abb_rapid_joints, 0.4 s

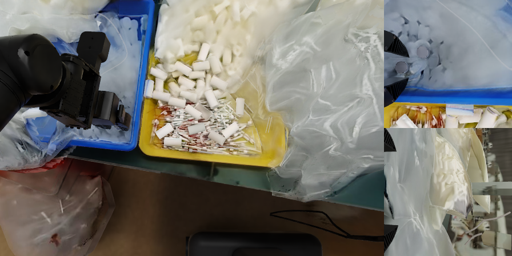R joints 9 -12 -57 -140 -3 55 77, 364 -437 246, 89 37 -27, 38 -92 -1, 94. L joints 49 110 30 -96 125 63 15, 349 406 44, -2 -14 -99, -10 -98 14, 30. Camera 175 241 780, 22 0 -97, 2 -100 1
T_ROB_R: MoveAbsJ [9.1,-11.8,-56.8,-139.8,-3.5,55.5,77.4], vmax, fine, tool0;
T_ROB_R: g_MoveTo 94.4;
T_ROB_L: MoveAbsJ [48.8,110.1,30.2,-96.3,125.0,62.5,15.2], vmax, fine, tool0;
T_ROB_L: g_MoveTo 29.6;

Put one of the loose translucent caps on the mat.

T_ROB_L: MoveAbsJ [49.3,110.3,30.2,-96.2,124.8,62.2,14.9], vmax, fine, tool0;
T_ROB_L: g_MoveTo 26.3;
